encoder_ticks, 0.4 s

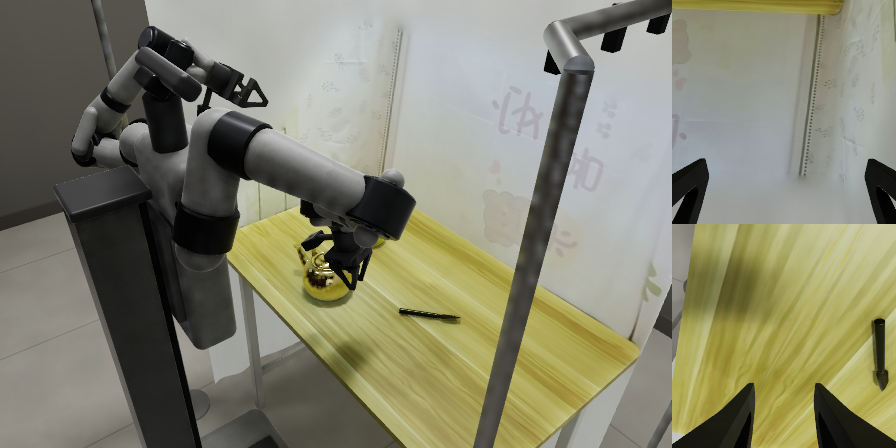R joints -70 54 -98 -136 -26 58 -65, 290 -128 169, 9 -19 -98, 91 41 0, 32. L joints 38 70 117 -140 19 -68 -84, 280 258 467, 79 0 -61, -3 100 -3, 89. Camera -281 -845 945, 48 67 -56, 81 -59 0
1256,2658,932,502,1753,2712,1307,32,2485,2848,3382,450,2263,1279,1088,89

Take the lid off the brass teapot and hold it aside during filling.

1145,2404,746,549,1591,2734,1268,31,2485,2848,3382,450,2263,1279,1088,89
